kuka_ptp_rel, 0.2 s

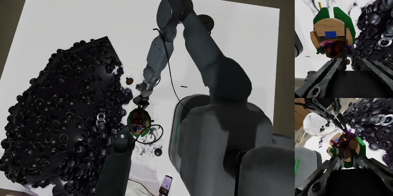R joints 14 36 -113 100 81 19 -18, 302 -86 214, 15 81 -57, 80 -44 -40, 15. L joints -34 -72 109 -106 86 -29 10, 346 -8 221, 5 -24 -97, 98 20 0, 10. Camera 246 -89 1187, 2 -12 -99, -99 -16 0

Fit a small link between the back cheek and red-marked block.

R: GRIP(14.9)
L: PTP_REL {A1 0.09, A2 -0.05, A3 0.02, A4 0.10, A5 0.00, A6 0.02, A7 -0.01}
L: GRIP(0.0)
